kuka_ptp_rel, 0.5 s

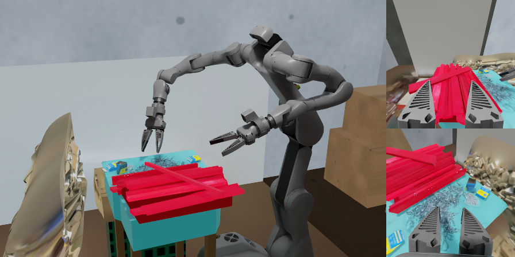R joints 4 -67 -67 -111 65 -48 15, 548 -122 80, 34 50 -80, 79 -62 -5, 71. L joints 126 -7 -7 -164 -2 17 -10, 350 254 209, 94 -1 -33, -1 -100 -1, 119. Camera 992 1679 865, -33 -88 -34, -94 35 0

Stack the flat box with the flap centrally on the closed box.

R: PTP_REL {A1 0.46, A2 10.24, A3 5.00, A4 9.30, A5 10.80, A6 -9.42, A7 -17.09}
R: GRIP(72.6)
L: GRIP(118.8)
